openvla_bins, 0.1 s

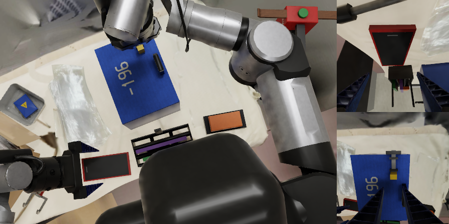R -78 -183 921, -6 0 100, 92 -39 6, 39. L -215 168 1051, 58 4 81, -15 -98 15, 98. Camera 1110, 0 -17 -99

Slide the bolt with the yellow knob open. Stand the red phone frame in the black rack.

127 127 129 129 129 129 93 128 128 128 128 128 128 242
